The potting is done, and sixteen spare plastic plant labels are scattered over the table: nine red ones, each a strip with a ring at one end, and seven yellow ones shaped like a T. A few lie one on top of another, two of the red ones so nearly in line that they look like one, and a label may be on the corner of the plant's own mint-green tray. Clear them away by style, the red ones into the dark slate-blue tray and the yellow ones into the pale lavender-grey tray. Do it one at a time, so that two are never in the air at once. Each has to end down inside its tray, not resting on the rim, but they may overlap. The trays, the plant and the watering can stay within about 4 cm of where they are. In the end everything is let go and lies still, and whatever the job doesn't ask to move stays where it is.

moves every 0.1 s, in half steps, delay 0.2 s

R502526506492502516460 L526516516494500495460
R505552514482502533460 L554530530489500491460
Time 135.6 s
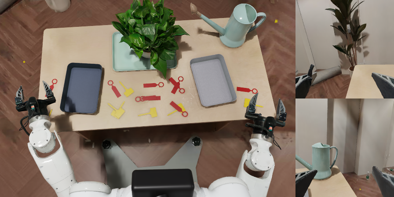C572 R620734331528500596596494472082e571741198 L377738348466512593594516531083e437749221

R507556517474508546460 L594544548473498480474
R510550517470514554476 L616558555459496470493
R504534519471518555488 L633548557454496467500
R506530518471522555500 L632560546446492463500
R503504518488514531500 L582524535472496478500
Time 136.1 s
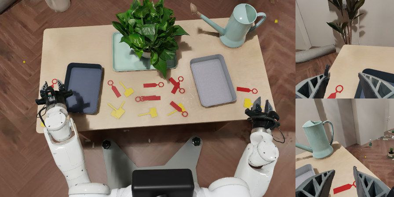C572 R622750333529534589590523462026e571745207 L395751356467543584594508533042e439751231

R504506519489520530500e493518579 L595564515446490473500e367438579
R504536509471530545500e523508587 L637590515423486462500e429440640
R501536519467534551500 L670608506404482456500e418402680
R503540518461540552500e511498645 L697620496390480454500e378324717
R500544520457548553500e567478617 L704628471381478458500e388286728
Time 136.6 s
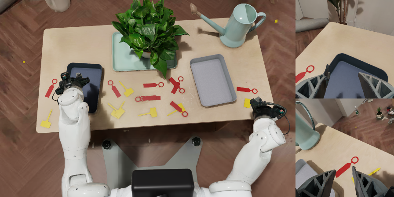C572 R623758335529561574567542439024e570751228 L415756366475564572592492538042e430745249

R496546522453554554500e715410538 L687646434371472468500e441290723
R502548516450556546500e781342510 L625638410379468483500e479322683
R520564490438562537500e761298531 L568614406397466498500e507360640
R536576481431572530500e692294578 L509566430431470508500e507398589
R559570482429578521500e614316620 L480524472471484511500e499438543
